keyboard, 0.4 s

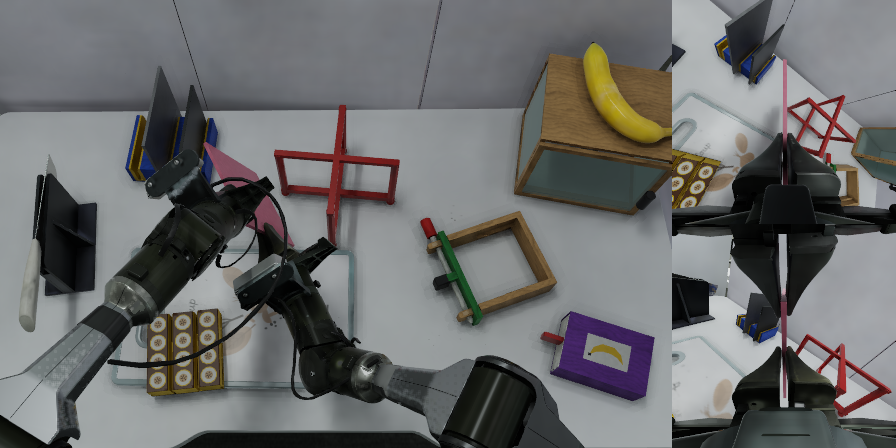R -110 844 367, -40 15 90, 81 -40 43, 5. L -146 794 389, 8 81 58, 81 -39 43, 5. Camera 999, -1 91 41, 100 2 0

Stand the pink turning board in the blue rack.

R> d1 w1 z19 L> x5
